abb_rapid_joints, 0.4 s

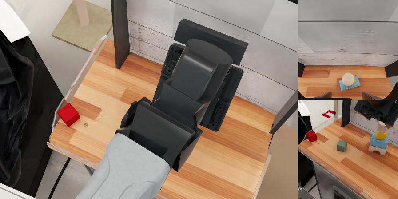R joints -7 88 69 -24 -6 -5, 407 -39 141, 73 0 -68, 1 -100 0, 60. Camera 136 -82 780, 34 16 -93, 42 -91 0
MoveAbsJ [-7.3,88.0,68.8,-24.3,-5.5,-5.3], vmax, fine, tool0;
g_MoveTo 59.7;

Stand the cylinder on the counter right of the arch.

MoveAbsJ [-7.1,92.9,69.3,-20.0,-5.4,-5.2], vmax, fine, tool0;
g_MoveTo 59.5;
